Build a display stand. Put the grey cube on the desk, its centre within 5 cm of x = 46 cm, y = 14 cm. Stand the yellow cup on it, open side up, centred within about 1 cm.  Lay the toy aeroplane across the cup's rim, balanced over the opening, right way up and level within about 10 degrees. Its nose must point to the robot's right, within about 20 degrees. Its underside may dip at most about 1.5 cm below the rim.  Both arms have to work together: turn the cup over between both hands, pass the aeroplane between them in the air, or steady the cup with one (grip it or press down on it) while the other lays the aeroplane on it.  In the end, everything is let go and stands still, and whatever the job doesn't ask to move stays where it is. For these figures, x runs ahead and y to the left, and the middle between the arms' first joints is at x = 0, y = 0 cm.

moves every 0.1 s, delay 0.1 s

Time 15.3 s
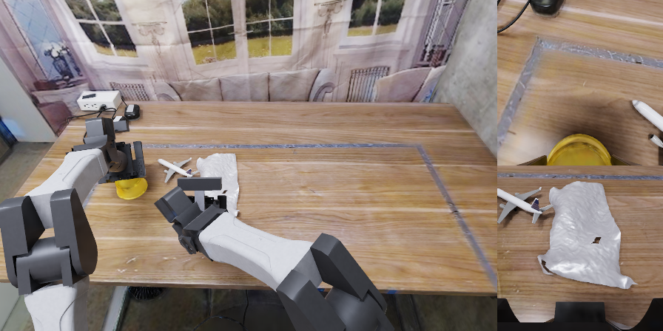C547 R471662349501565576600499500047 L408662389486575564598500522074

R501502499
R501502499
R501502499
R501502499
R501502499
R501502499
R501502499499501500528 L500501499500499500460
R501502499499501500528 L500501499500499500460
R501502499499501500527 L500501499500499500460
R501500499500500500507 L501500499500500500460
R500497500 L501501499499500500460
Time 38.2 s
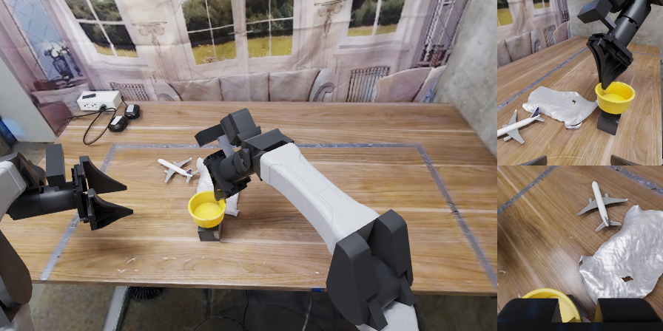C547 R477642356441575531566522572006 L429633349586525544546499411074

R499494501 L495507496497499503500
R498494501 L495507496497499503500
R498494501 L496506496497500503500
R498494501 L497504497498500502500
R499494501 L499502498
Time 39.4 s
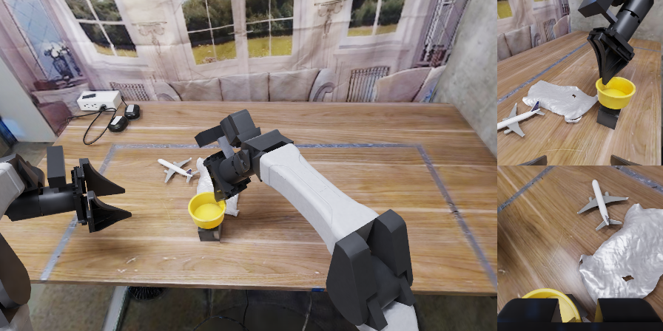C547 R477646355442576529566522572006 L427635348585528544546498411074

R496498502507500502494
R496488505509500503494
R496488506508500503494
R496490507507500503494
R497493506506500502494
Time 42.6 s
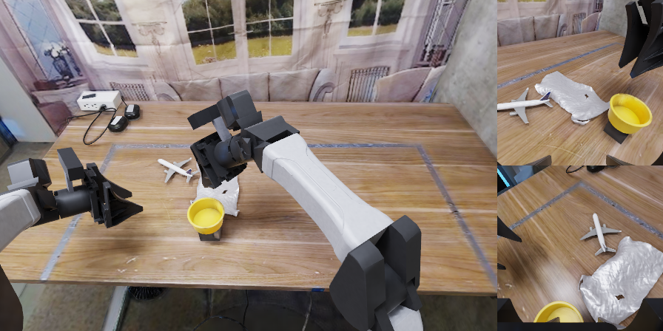C547 R476626358439569539564514576044 L432639354570533563571479433058

R526497493500489499500 L504497535492472492500
R531495491505484501500 L505496533491472492494
R532481491511481504500 L506497530491472492500
R529466494518479508500 L507498528491472492493
R524457498522477511500 L507501525490472492500
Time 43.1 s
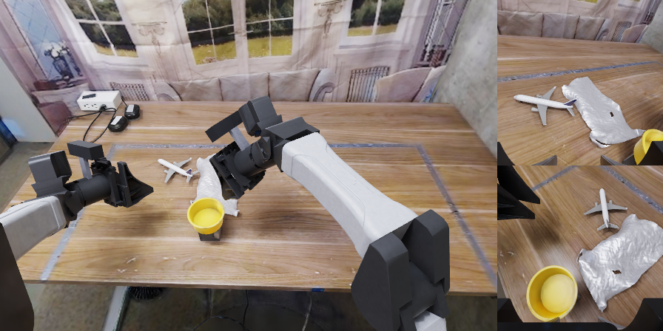C547 R489631352437572528552513584044 L434639364552537577585469458050

R522458499523475511500 L507503523489472491493
R522465498522475510500 L506504523489472491500
R523472495521475509500 L505504524489472491493
R525476492519475508500 L505503526490472492500
R524475491519475508500 L505505527489472492494
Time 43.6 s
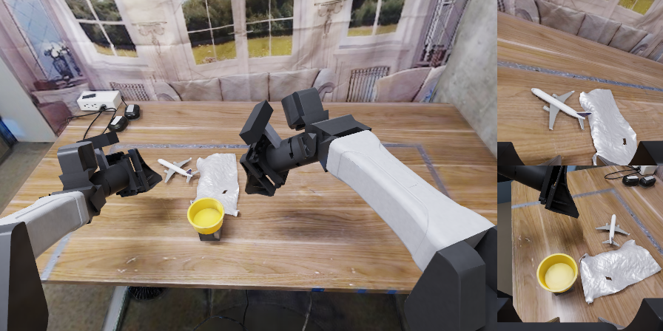C547 R500622350424560524527496596044 L437638372529544585591460490038

R524474490519476508500 L506514524487472491500
R519478488514480507500 L506524521484472490495
R513482487510483506500 L506531517482472489500
R506487489506488504500 L506532516481472489500
R502489491503492504500 L507530515482472490500
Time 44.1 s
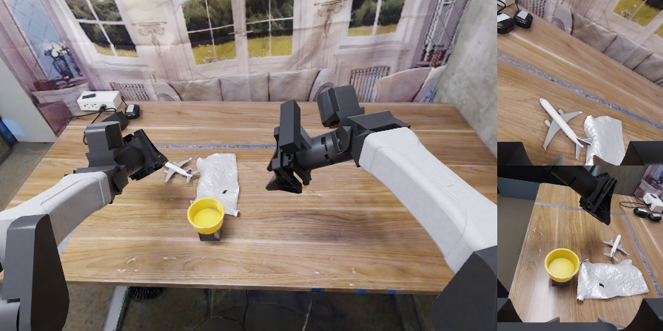C547 R507617348416552516506480598044 L441636383504552585584452526033

R501489494502496503500 L507529515482472490500
R501489497501498503500 L508529514482473490500
R502489498501499503500 L508531512482473490500
R502489497500499503500 L507533508482475491500
R502489498500499503500 L506534502484480493500
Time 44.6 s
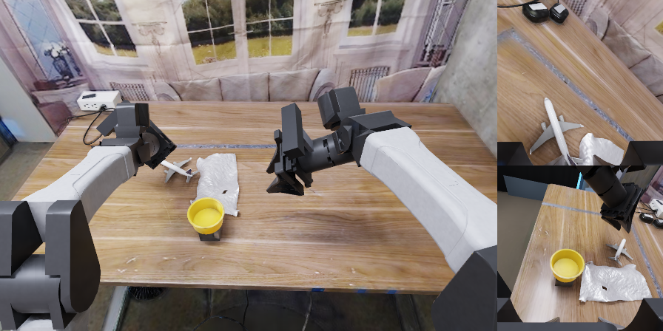C547 R507617348416552514504479598044 L443636392486562578569449552033

R502489498500499503500 L506534499485483494500
R502488498500500503500 L505534497486485495500
R502488499500500503500 L506531499487486495500
R502488499500500503500 L507530500488488495500
R502488499500500503500 L508529498489491496500
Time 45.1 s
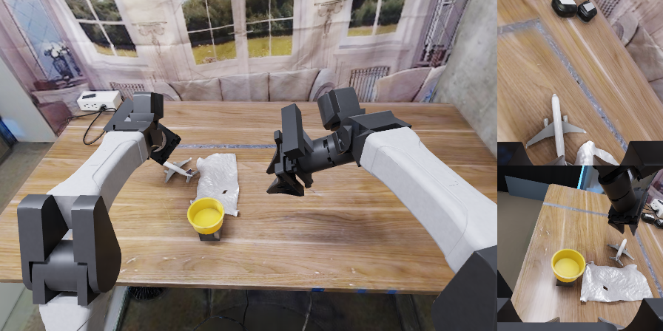C547 R507617347416552514503479598044 L444638395476569568554451569033

R502488499500500503500 L508529498489491497500
R502488499501500503500 L509529497489491497500
R502489500501500503500 L508528497491494497500
R502490500 L508529494491496498500
R501491500 L507528493492498499500
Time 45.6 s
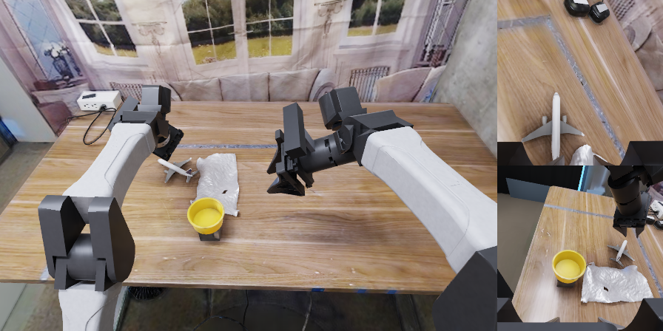C547 R507617347415551513503480598044 L444639396473573563547454575033

R501491500 L506526496493499499500
R501492500 L507524498495499499500
R501492501 L507524499495500499500
R501492500 L507524499495500499500
R501492500 L507524499495500499500
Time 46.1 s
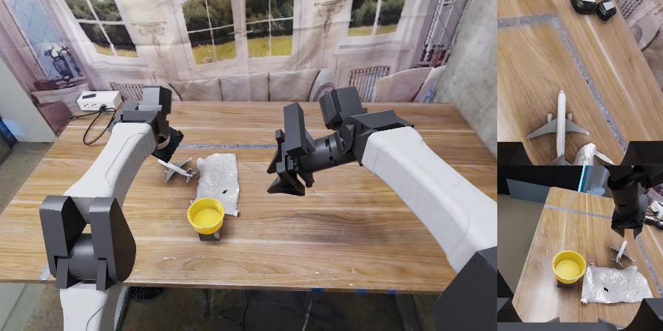C547 R507617347415551513503480598044 L444640395472574561547455576033

R501492501 L507523499496500499500
R501492501 L507523499496500499500
R501492501 L507523499496500499500
R501492501 L507523499496500499500
R501492501 L507523499496500499500
R501492501 L507523499496500499500
R501493501 L507523499496500499500
R501494500 L506520499496500499500
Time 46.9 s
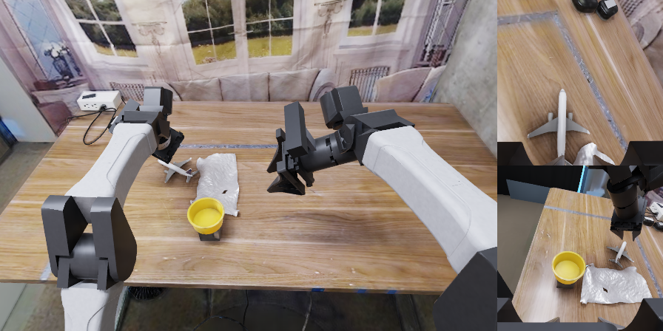C547 R507616347414550513503479598044 L445642395472575560547456577033

R500496500 L503513499
L501505499
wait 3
L500503500
L499507501
L499517503
L498527505
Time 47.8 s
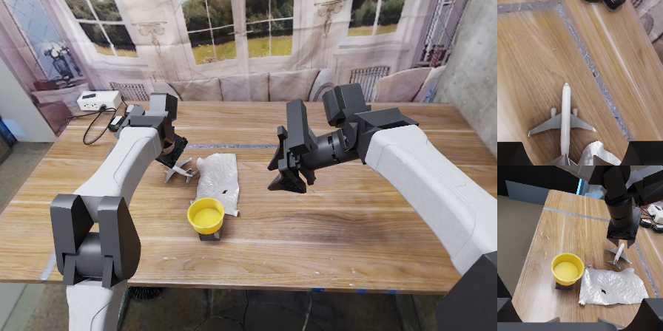C547 R507614347414549514504479598044 L446647395473577558546457578033

L497535507
L497536508
L499526508
L499518509
L500512511504501500500
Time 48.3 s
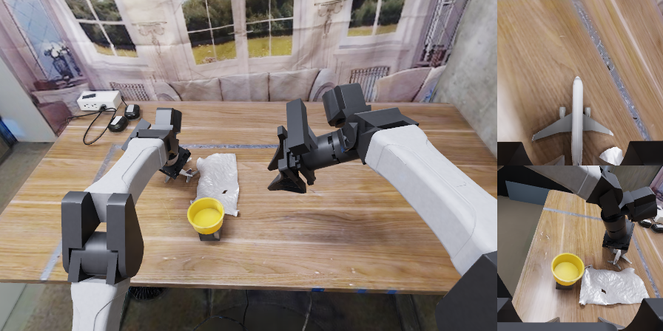C547 R507614347414549514504479598044 L446658396473578556546460579033

L499510511504501500500
L499513509
L499515507
L499515506
L499513506
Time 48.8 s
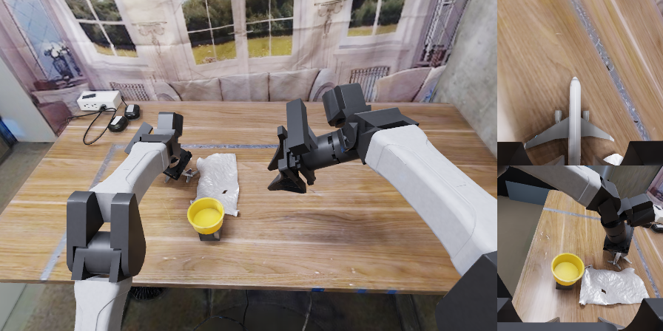C547 R507614347414549514504479598044 L446662398473577557546458578033

L499510506
L499507507
L499503507
L499501507
L499501507
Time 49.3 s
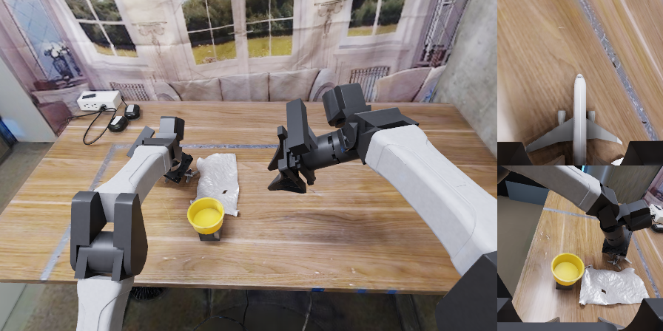C547 R507614347414549514504479598044 L446664398473578556546459579033

L499501507
L499501507
L499501507
L499501506
L499502504
L499502501
L499502500
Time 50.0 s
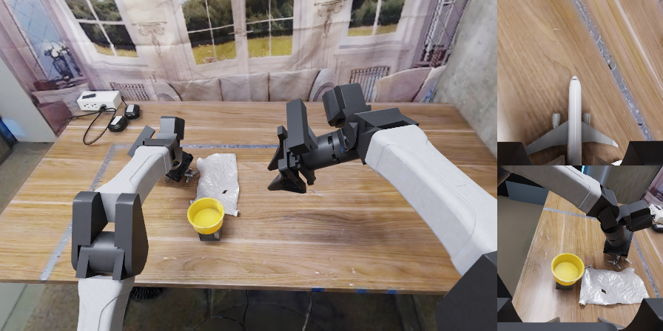C547 R507614347414549514504479598044 L446664400473576559547457577033

L499502499
L499502498
L499502498
L499502498
L499502498
L499502498
L499502498
L499502498
L499502498
L499502498
L499502498
L499502498
L499502498
L499502498
L499502498
L499502498499500500494
L499502498499500500494
L499501498499500500489
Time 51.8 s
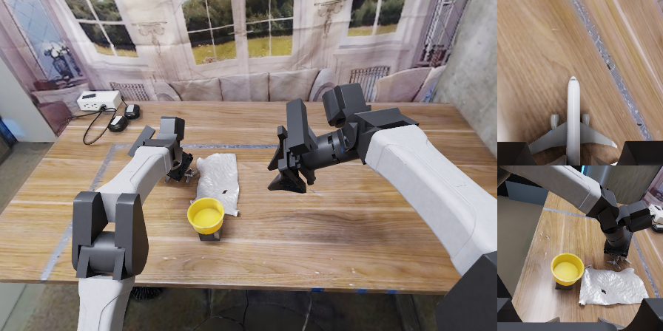C547 R507614347414549514504479598044 L446665400473576559547457577024

L499500498499500500489
L498500497499500500494
L498498498499499500493
L498498498499499500492
L498498497499499500493
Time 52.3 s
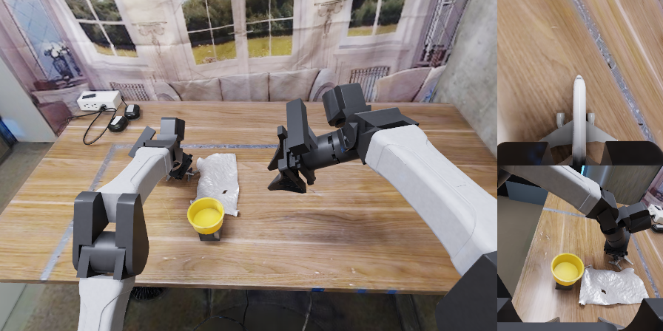C547 R507614347414549514504479598044 L447665400473576559547457577012

L498498497499499500495
L498498497499499500495
L498493496499499500504
R499500499500499500500 L498489495
R498498498501498500500 L498478493
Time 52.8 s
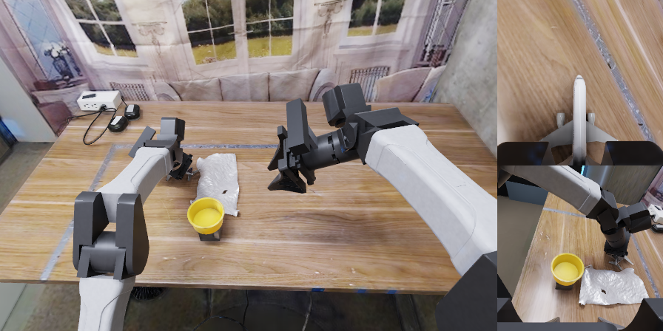C547 R507614347414549514504479598044 L447665400473576559547457577012

R496497498502496501500 L498466491
R495498496503495501500 L499458487500504501500
R494499495503494501500 L501449486502507502500
R493500493502493501500 L503444483504515504500
R492499492502493501500 L505438483507520506500
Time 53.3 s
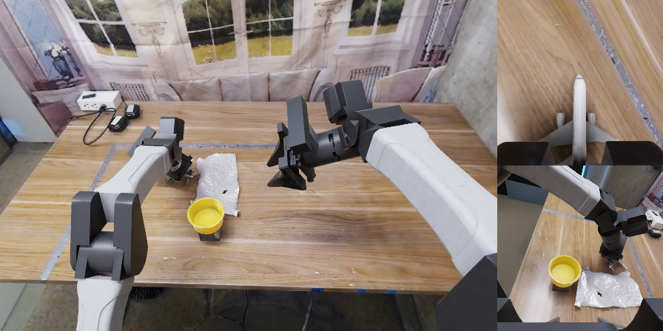C547 R507612348413548514501474596044 L447664395476579556552462576012

R491499491502492501500 L507436485510524507500
R490501490501492501500 L508436489513526507500
R491502489501492501500 L509439491514528507500
R491503490501492501500 L509441490513529508500
R491504490500492501500 L509443489513529508500
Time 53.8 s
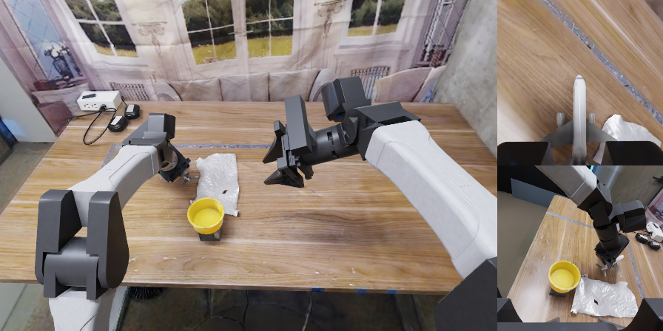C547 R505609347412546511495468594044 L449654387489576564575464555012

R491503490500492501500 L509443487513529508500
R490503490501492501500 L510444485513529508500
R491504490500492501500 L510445484513529508500
R491505490500492501500 L511449481513529508500
R491504491500492501500 L511453478512529508500
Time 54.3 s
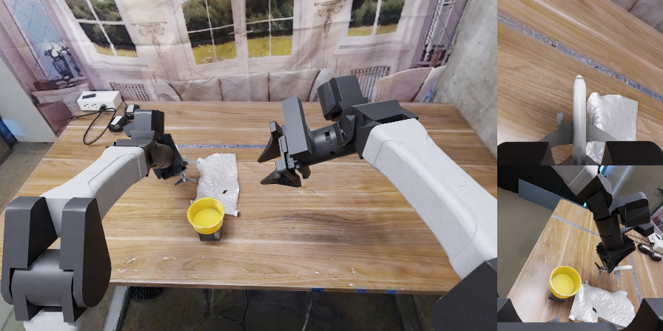C547 R502607346411544507489462592044 L452644380509571570593469520012

R491504490500492501500 L512457476511529508500
R491504490500492501500 L512459475511529508500
R490504489500492501500 L512461474511529508500
R491504490500492501500 L511462472511529508500
R491505490500492501500 L511462470511530508500
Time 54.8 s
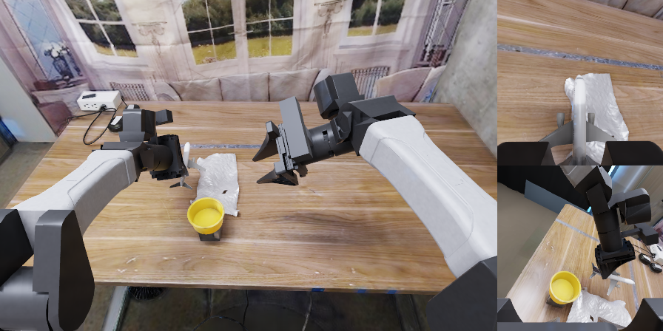C547 R500606344410543503484458589044 L456640373525568568596475489012

R491505490500492501500 L511464468510530508500
R491505490500492501500 L511466466509529508500
R491504490500492501500 L512469464508529508500
R491504490500492501500 L512471462507529508500
R491504490500492501500 L512472461506529508500
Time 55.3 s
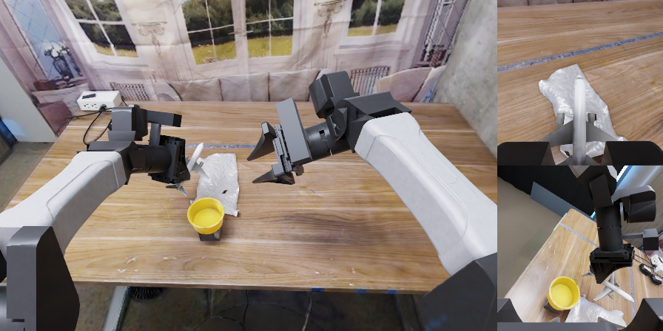C547 R498604343409542499478453586044 L459633365542566562588486455012

R491504490500492501500 L512473460506530508500
R491505490500492501500 L512473460506530508500
R492505490500492500500 L512471460507530507500
R492505490500492500500 L513468461508530507500
R492505490500493501500 L513464463509529507500
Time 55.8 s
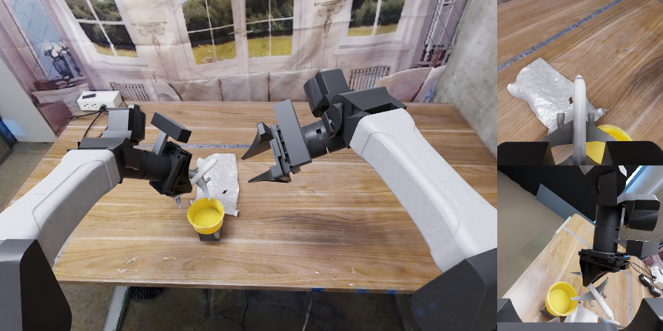C547 R495602342409541495472448581044 L462632353556570544566495425012

R493505489499493501500 L513462466509527506500
R494506490498494501500 L511465471509522505500
R494506491498495500500 L511469472507520504500
R495507492497496500500 L511472474506517503500
R495508493497496500500 L510472476506515503500
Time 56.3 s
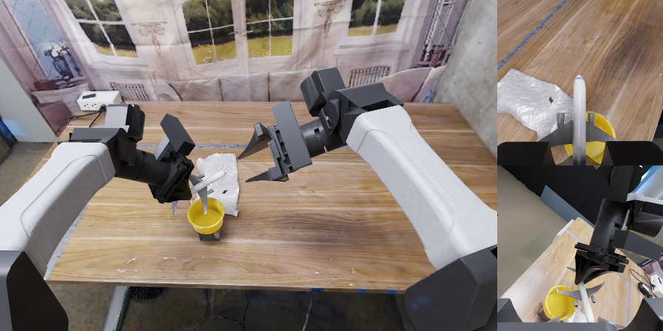C547 R494601341409541492469446578044 L464628346561572533546502411012

R496508494497497500500 L509472479506513502500
R496508494497497500500 L509473480506512502500
R497508494496497500500 L509472481506511501500
R497508494496498500500 L508472481506511501500
R497508494496498500500 L508473482506509500500
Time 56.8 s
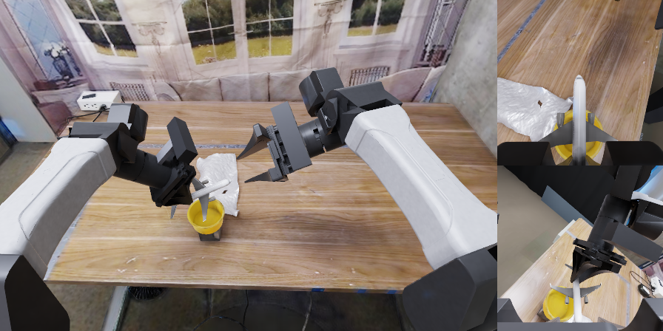C547 R494601341409541491468445577044 L465627343563573527536504407012

R497508494496498500500 L507474485506507500500
R497508494496498500500 L506475488505504499500
R497508494496498500500 L506475489505503499500
R497508494496498500500 L506474490505502499500
R497508494496498500500 L506474490505502499500
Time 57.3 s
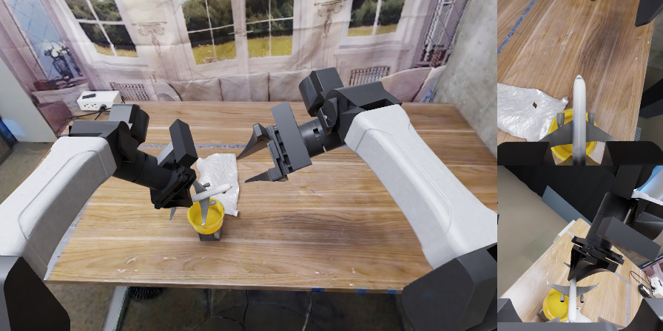C547 R494601341409541491468445577044 L465627342563574525532504405012

R497508495496498500500 L506474491506502499500
R498508496497499500500 L505474491506502499500
R499506498 L505474491506502499500
R500504498 L505474491506502499500
L505474491505502499500
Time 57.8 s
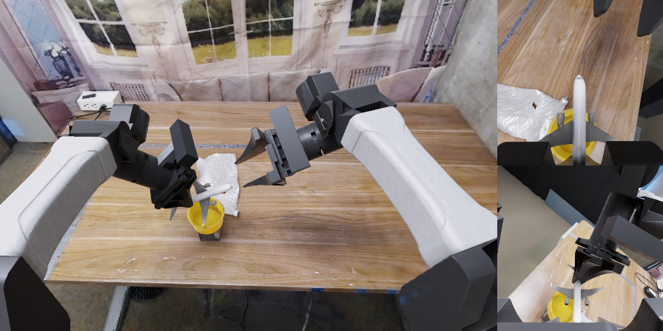C547 R493603340409540489467448579044 L465627342563574525532504405012

L505474491505502499500
L505476492505501499500
L504480494504501499500
R500498500 L504483494504501499500
R500496501 L503484494503501499500
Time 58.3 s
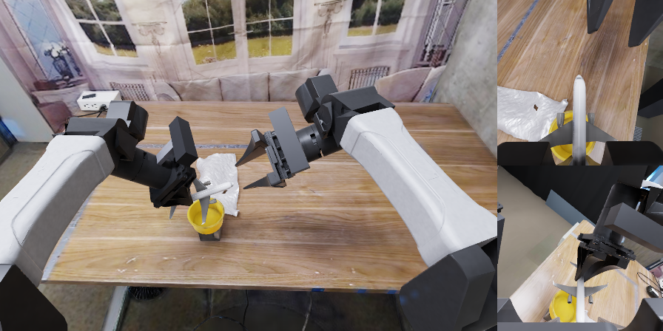C547 R493605340409541488467449579044 L466624341563573525531506405012

R500495501 L503484494503501499500
R500496500 L503484494503501499500
R500495500 L504484494503501499500
R500495500 L504484494504501499500
R500496500 L503485495504501499500
R500495500 L503486496503501499500
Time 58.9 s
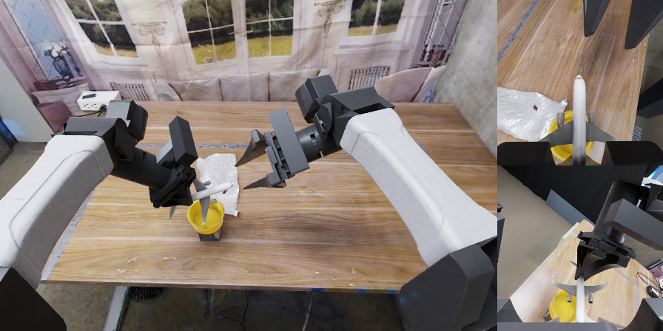C547 R493605340409541488467449579044 L466623340563573526531507405012

R500496500 L503489496
R500495500 L502491496
R500495500 L502491497
R500495500 L502491497
R498499502500500500500 L502493497
R496503503 L501496498501500499500
R491511508498500499500 L501498499
R487519512497501499500 L500500500500500500500
R489519512496501499500 L500500500
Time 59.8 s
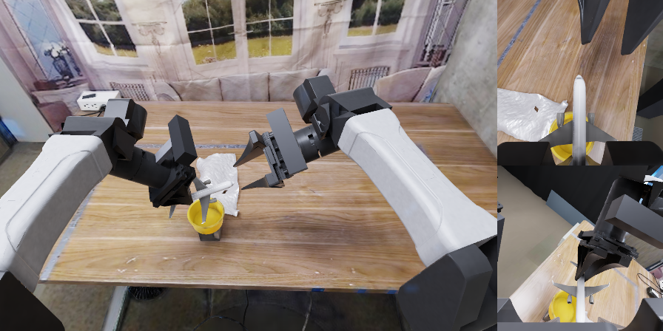C547 R491606340409540487466449579044 L466623340564573526531507405012

R491519513496502499500
R493517512497502499500
R492515512498502499500
R493512510
R494511509
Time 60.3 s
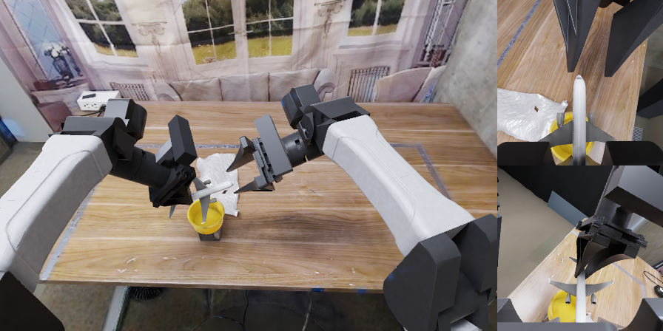C547 R487612343410540486466453581044 L466623340564573526530507405012

R495511509
R496511509
R496513508
R497513507498502498500
R497515506498502498500
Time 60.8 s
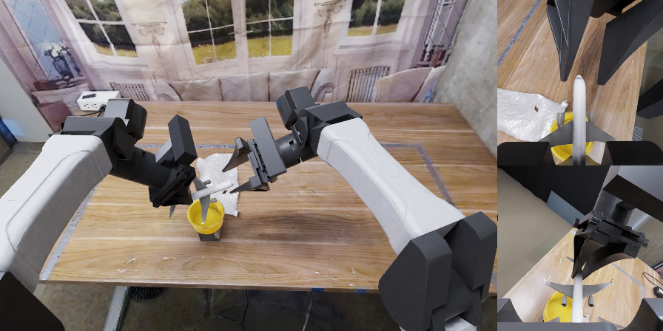C547 R486614344409540486466452581044 L466623340564573526530507405012

R497515507498502498500
R498513506498502498500
R499511506498502498500
R500510505499502498500
R501510505499502497500
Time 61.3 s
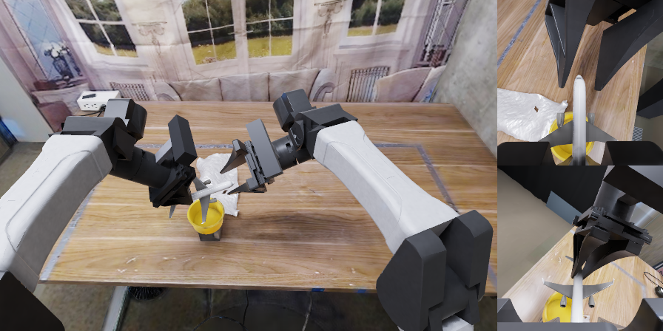C547 R485615345409539486467452581044 L466623340564573526530507405012

R501510504498502497500
R501509504498502497500
R501509504499502497500
R501509504499502497500
R502509505499502497500
R502509505499502497500
R502509505499502497500
R502509505499502497500
R502509505499502497500
R502508504499502498500
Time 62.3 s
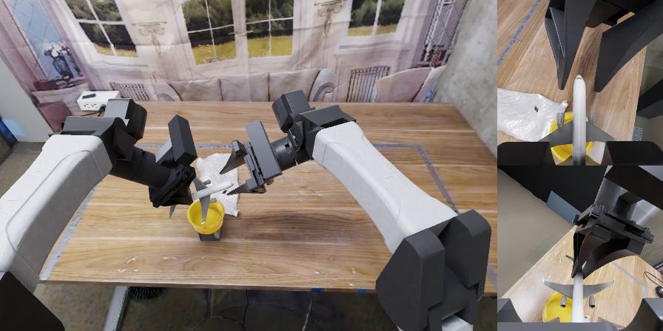C547 R485616345409540486466453581044 L466623340564573526530507405012

R502504503
R501500502
hold
hold
R501500501500500500493 L500500500500500500490
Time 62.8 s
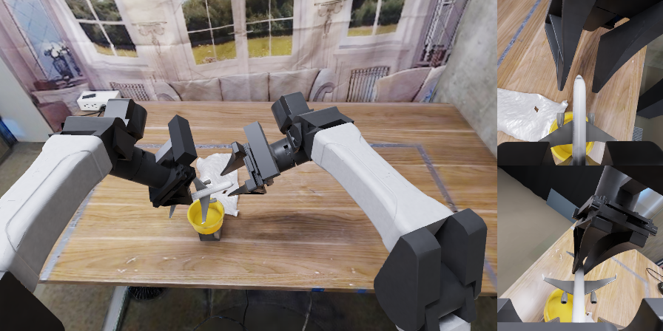C547 R485617345410541487467454582041 L466623340564573526530507405012

R501500501500500500493
R501500501500500500487
R501500501500500500487
R501499501500500500487
R501498501500500500490
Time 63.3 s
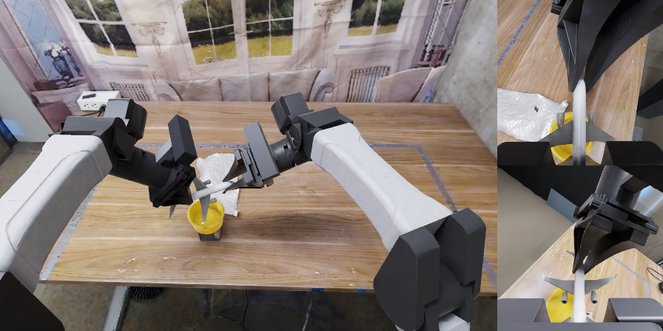C547 R485618345410541486467454582021 L466623340564573526530507405012

R501497500500500500488
R501497500501500500492
R501497500501500500495
R501497501501500500495
R501497501 L500500500500500500529
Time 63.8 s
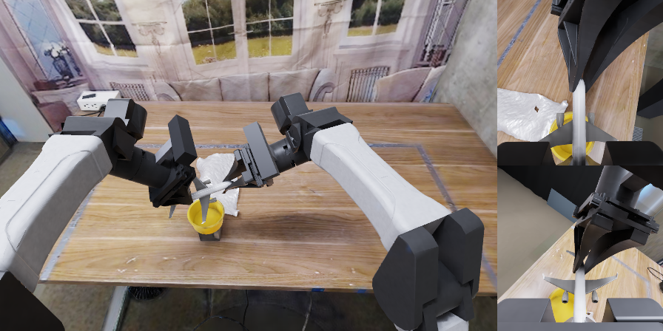C547 R485618345410541486467455583012 L466623340564573526531507405013

R501497501 L500500500500500500529
R501497500 L500500500500500500526
R501496500 L500501500500500500505
R501495500 L500501500
R500495500 L500500500
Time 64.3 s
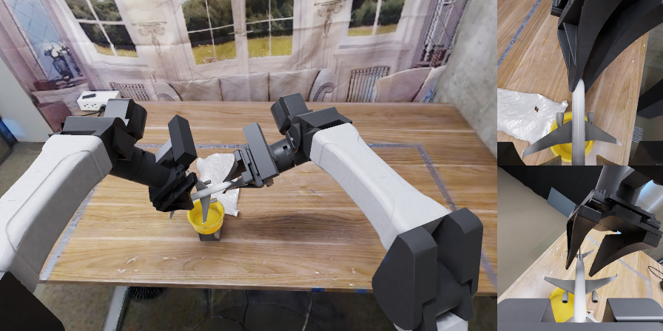C547 R485618346410542487466455583012 L466623340564573526531507405040

R500496499
R500496499
R500496499 L499496499
R500496499 L497492498
R500497499 L494481496
R500497499 L491472493
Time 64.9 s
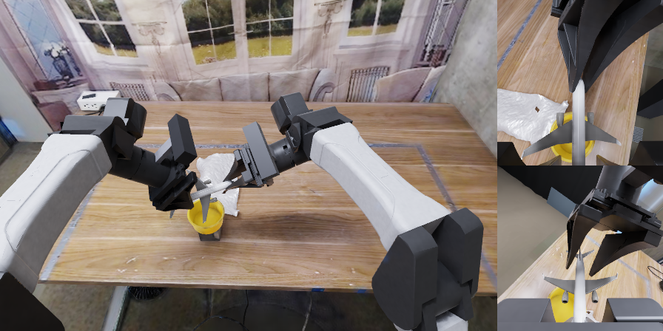C547 R485618346410542487467455583012 L466619341564572527530509405040

R500501500496502502490 L487467490
R500505500493505503490 L484467486497500500500
R500511501488508504490 L479477486495499498500
R499511500484510506490 L477487487494499496500
R498498502486511508490 L470509493493498492500
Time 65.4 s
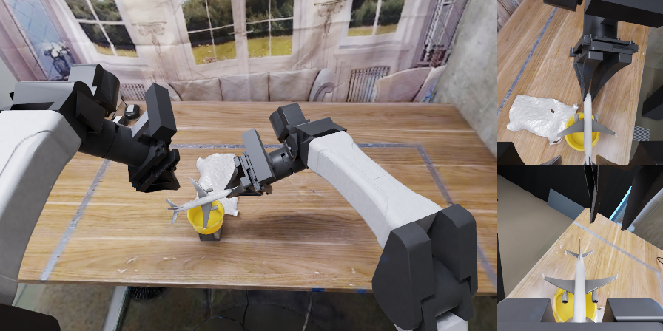C547 R485630345410542487473471592012 L458603339565569533532515406040

R497487504488512510490 L465524499493498488500
R498478505493510510490 L470529503494499488500
R498475506494509510490 L473534505496499486500
R498476506494509510490 L476535507498500485500
R499480503492509510490 L476534509500499484500
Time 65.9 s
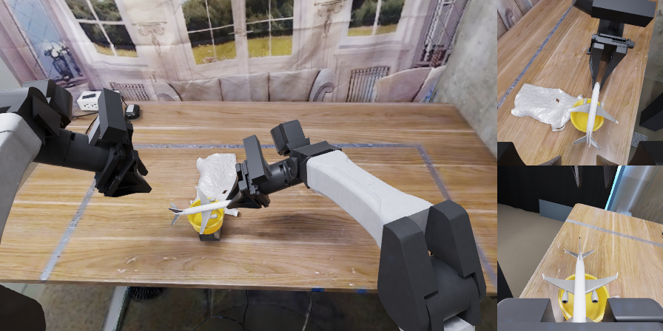C547 R484635346407537493488487598012 L445611340573559534538506408040

R500484502491508510490 L473536514503498483500
R500484503492508509490 L473539515504498483500
R500482504493508509490 L475539514504498483500
R500480502496506508490 L478536513504498485500
R500477501498504507490 L482531511504499487500
